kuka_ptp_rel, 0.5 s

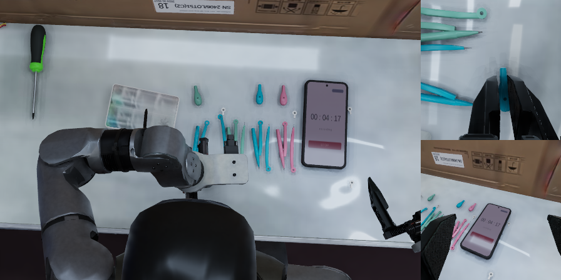R joints 22 -20 -69 -36 32 42 73, 165 -282 185, 90 36 -25, 37 -93 -3, 82. L joints -66 31 -64 -24 -85 84 21, 165 -9 28, 2 -30 -95, -100 -8 1, 7. Camera 74 -10 900, 18 1 -98, 4 -100 0

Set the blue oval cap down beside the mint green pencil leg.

R: PTP_REL {A1 -4.37, A2 -11.50, A3 12.27, A4 15.10, A5 -3.76, A6 -12.90, A7 12.16}
R: GRIP(45.4)
L: PTP_REL {A1 0.62, A2 0.38, A3 -4.85, A4 0.49, A5 6.59, A6 -4.61, A7 -4.29}
L: GRIP(0.0)
